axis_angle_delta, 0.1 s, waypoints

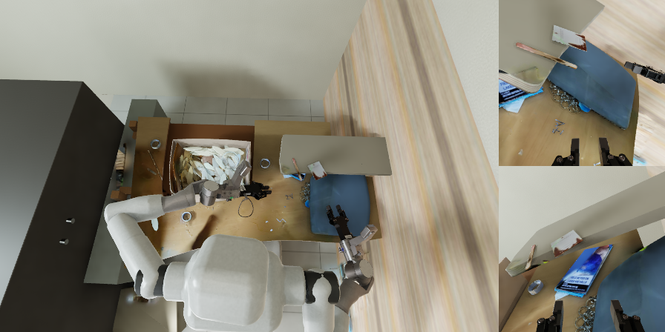R 289 -398 152, 96 25 -14, 16 -87 -48, 52. L 348 -104 201, 17 -90 -40, -83 -35 44, 21. Camera 63 -46 1204, 36 2 -93, 4 -100 -1

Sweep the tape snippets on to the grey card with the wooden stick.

right position: 0.5 0.9 0.2; rotation: 0.93 -0.01 -0.37 4.1; gripper: 4.9
left position: 0.1 -0.8 -0.2; rotation: -0.49 0.71 0.51 4.2; gripper: 2.0
